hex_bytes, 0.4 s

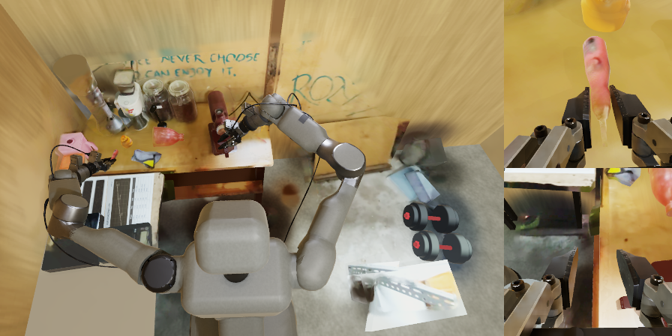R -127 1015 704, -71 70 -8, -12 0 99, 37. L -683 1226 754, 23 66 72, 96 -1 -29, 17. Camera 1235, 1 87 50, 100 -1 0

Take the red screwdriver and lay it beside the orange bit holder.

8008047FD7FD7FB8079EA80E7FA7FB8057FA80A958
